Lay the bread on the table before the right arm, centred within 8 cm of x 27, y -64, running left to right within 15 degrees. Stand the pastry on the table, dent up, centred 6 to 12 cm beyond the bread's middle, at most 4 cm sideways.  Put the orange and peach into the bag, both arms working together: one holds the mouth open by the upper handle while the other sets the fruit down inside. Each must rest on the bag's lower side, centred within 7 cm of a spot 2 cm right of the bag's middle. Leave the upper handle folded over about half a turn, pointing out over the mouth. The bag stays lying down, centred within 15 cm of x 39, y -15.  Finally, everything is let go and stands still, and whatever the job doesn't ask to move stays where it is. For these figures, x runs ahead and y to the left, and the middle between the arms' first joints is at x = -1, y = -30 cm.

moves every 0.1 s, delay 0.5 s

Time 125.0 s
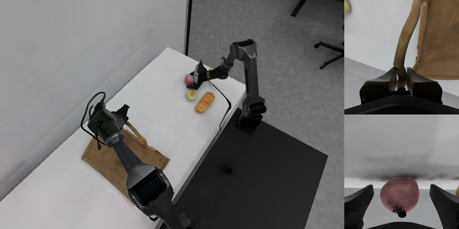C560 R528752462421558521474499404098 L451688356504588547448542425016

R500499500500500500490
R500500500500500500490
R500500500500500500490
hold
R499488499500500500506
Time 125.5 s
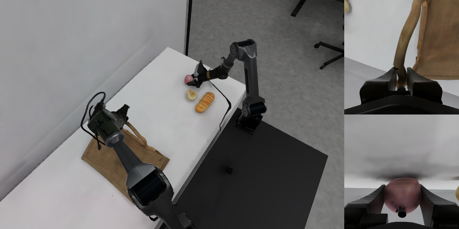C560 R528752462421558521474499404053 L451688356504588547448542425016

R499477497
R494472491499497500500
R491475483498495500500
R484485471496492499500
R480493464495490499500
R477496460495489499500
R485498471497492499500
R485498472497492500500
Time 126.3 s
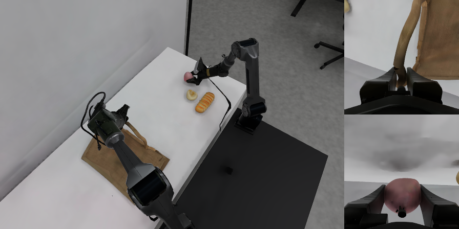C560 R526745462420556521474499403053 L451688356504588547448542425016

R482498469497490501500
R477497464496489501500
R482497469497490501500
R481498469497490501500
R479498467497489501500
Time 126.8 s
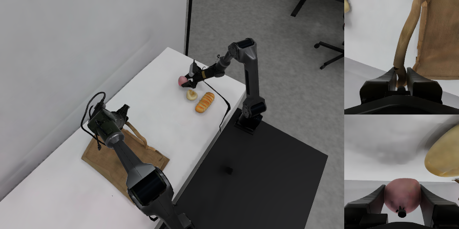C560 R517742450418556508487494401054 L451688356504588547448542425016

R477499465497488502500
R481500472498490502500
R481500472498490502500
R479500469498489501500
R475499466498487502500
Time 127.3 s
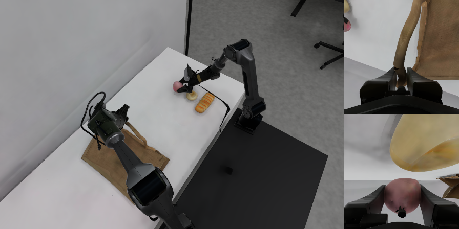C560 R509741439417555495500490400054 L451688356504588547448542425016

R481499472498490501500
R482499472498490502500
R480500469498489502500
R476500466499487503500
R482500472499489502500
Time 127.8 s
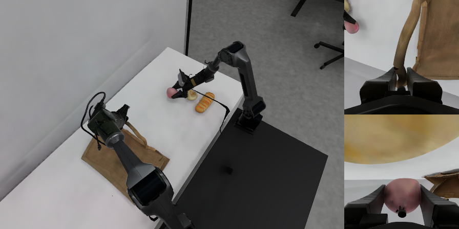C560 R499741427417552482514488402054 L451688356504588547448542425016

R482500471499489502500
R479500469499489502500
R476499466499488503500
R482499472499490502500
R482499472499490503500
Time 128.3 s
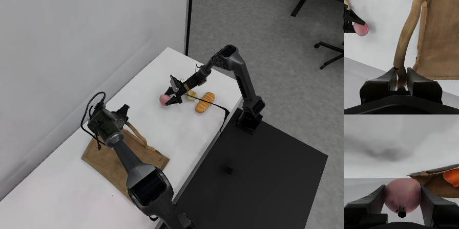C560 R490741414419549468530487405054 L451688356504588547448542425016

R480500470499489503500
R476500467500488504500
R483499473500490503500
R483499472500490503500
R480500470500489504500
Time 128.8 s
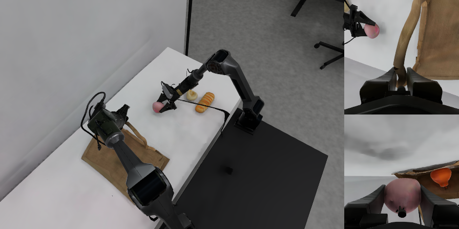C560 R481741402423545456544488411054 L451688356504588547448542425016

R476500467500488505500
R483499473500491504500
R483499472500491504500
R480500470500490505500
R476500468500489506500
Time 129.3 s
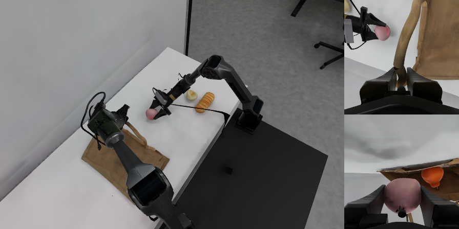C560 R472740391427541445556491418054 L451688356504588547448542425016

R483500474500492504500
R482501474499494503500
R479502472498496503500
R474503470497497504500
R480502477497498503500
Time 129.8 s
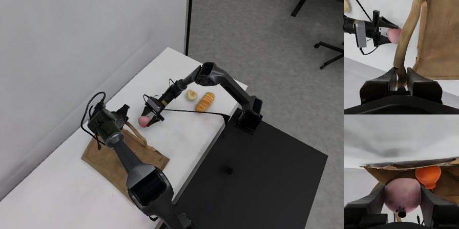C560 R462741379432536436568496426054 L451688356504588547448542425016

R478501477497500502500
R475501475497501502500
R473500478497502502500
R475501480
R478501483
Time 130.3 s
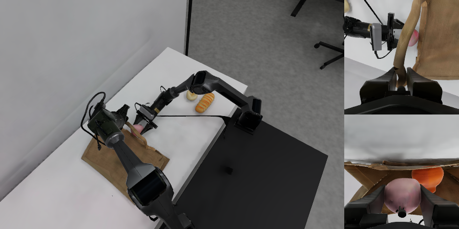C560 R454742366436531429574500433054 L451688356504588547448542425016

R481501487499502500500
R486500492
R489502494
R490503495
R490503495
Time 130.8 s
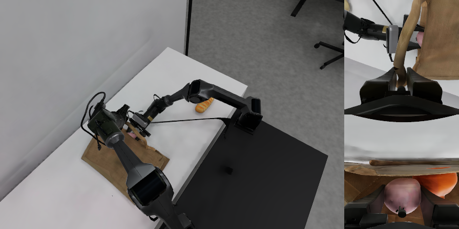C560 R445743356436526427575500434054 L451688356504588547449542425016

R490503495
R493502497
R494504499
R494507500
R494509500
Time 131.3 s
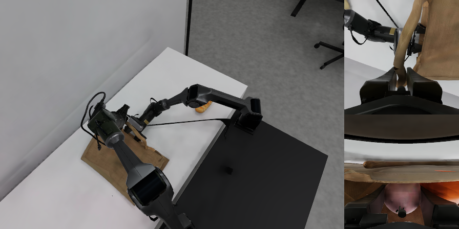C560 R440743352436524427575500434054 L451688356504588547449542425016

R495507500
R496504501
R497501502
R497500503
R497500503
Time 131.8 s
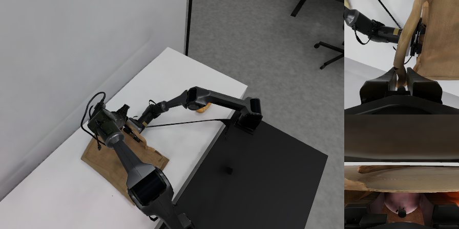C560 R439745350436524427575499434054 L451688356504588547449542425016

R497500503
R497499503
R498499502
hold
hold
hold
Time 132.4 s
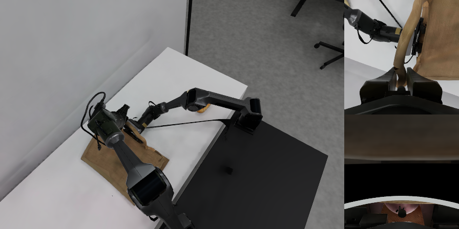C560 R438746349436525427575499433054 L451688356504588547449542425016

hold
R500498500500500501514
R500498500500500501512
R510498511500500500506
R520497522
R522498523
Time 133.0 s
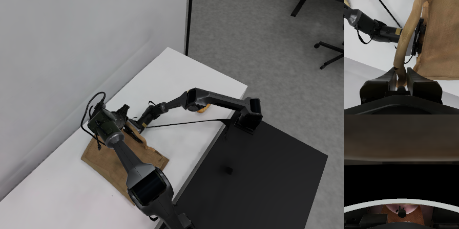C560 R438747350435526428574499433054 L451688356504588547449542425016

R524496529500500499500
R526493532501501497500
R530491533502500496500
R524493525502499497500
R528493522502501496500
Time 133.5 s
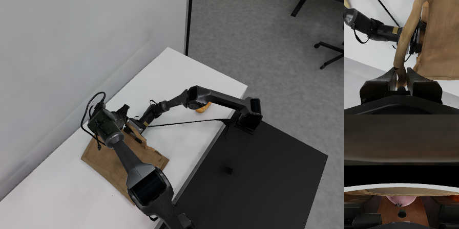C560 R441746352436527428575499433064 L451688356504588547449542425016

R534493520503503494500
R539492521503504492500
R528495518503503494500
R529496515502506493500 L505502506
R535497512501509492500 L510503513498499501500
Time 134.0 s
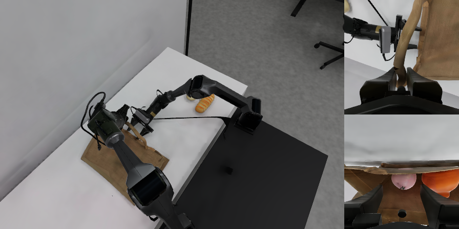C560 R450743364436532430573498432064 L451688356504588547449542425016

R540496511501511491500 L513505517498499501500
R541494512501513491500 L514507521497499502500
R541493512502514492500 L514509522497498502500
R542493512503515492500 L514511523496498503500
R531496510502511494500 L510509518497498503500
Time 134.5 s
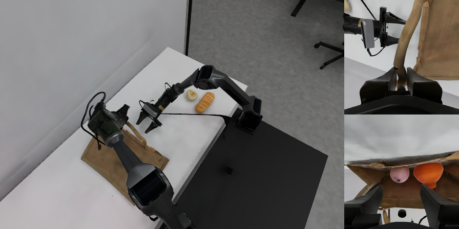C560 R463739370436540435569494428064 L452688357504588546449542425016

R532496510503511495500 L510511518497498503500
R536495511504512495500 L511513519497498503500
R542494511504513494500 L513515522497498504500
R543494511505513494500 L515520525496498504500
R544494512505512494500 L516523526495498505500
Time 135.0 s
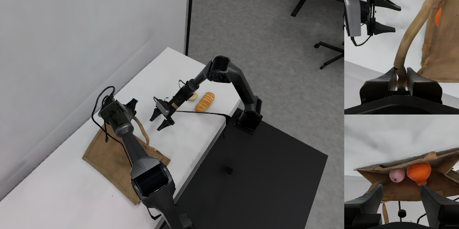C560 R479735373432550447556489418064 L458690365501590543449537422016

R534497510504510496500 L512520521496499505500
R531498509504509496500 L512525520496498505500
R530498508504509497500 L512528521495498506500
R524499506503507497500 L510524517496499505500
R520500505502505498500 L508524514496499505500
